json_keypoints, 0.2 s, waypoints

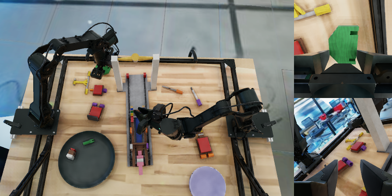R 21 22 150, 56 81 -16, 65 -55 -53, 27. L 294 212 37, 0 -1 -100, 96 -28 0, 53. Camera -307 -1 1037, 40 -1 -92, 1 -100 2
{"right": {"points": [-46.3, -75.1, 169.0, 5.7, 35.3, 162.4, 36.1, 9.5, 137.4]}, "left": {"points": [294.5, 213.6, 156.9, 329.6, 201.8, 37.0, 259.2, 222.2, 36.8]}}

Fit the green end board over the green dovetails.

{"right": {"points": [-45.1, -75.5, 169.6, 5.7, 35.6, 162.8, 37.0, 9.4, 137.7]}, "left": {"points": [291.8, 225.7, 166.7, 304.8, 213.2, 47.0, 273.5, 218.2, 47.3]}}
